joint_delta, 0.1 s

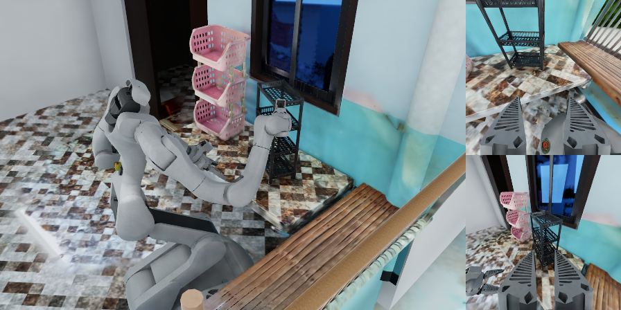R joints -28 -29 -18 -115 26 -73 46, 464 36 554, 42 78 -47, 88 -48 -1, 50. L joints 109 2 -4 -144 -2 60 -2, 262 251 188, 71 0 -70, 0 -100 0, 119. Base. Camera -337 -1365 1469, 32 76 -56, 92 -38 0

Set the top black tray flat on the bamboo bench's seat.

R521499492513502504511501 L514500499496500491499499
